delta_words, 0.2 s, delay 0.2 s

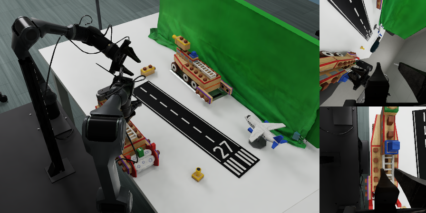R -137 859 872, -13 96 26, 83 -4 56, 30. L -98 753 1057, 77 26 -58, 48 -83 27, 52. Camera 994, 0 67 74, 100 0 0

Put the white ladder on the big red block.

R down 4 tipaway 0 close 30 L tipaway 0 open 1
